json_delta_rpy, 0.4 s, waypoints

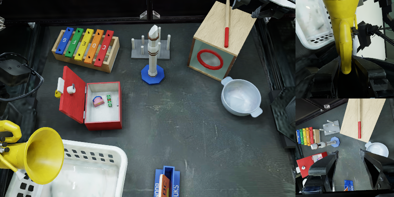R 148 -211 331, 43 24 -87, -19 -92 -35, 45. L -93 353 256, -72 -3 -70, -67 30 68, 21. Camera -296 21 770, 45 -1 -89, -2 -100 -1

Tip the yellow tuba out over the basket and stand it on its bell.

{"right": {"position": {"x": 0.0, "y": 0.0, "z": -0.1}, "rotation": {"roll": 0.1, "pitch": 0.0, "yaw": 0.0}}, "left": {"position": {"x": -9.6, "y": 9.1, "z": -27.0}, "rotation": {"roll": 5.5, "pitch": 1.0, "yaw": -2.0}, "grip": 0.00}}
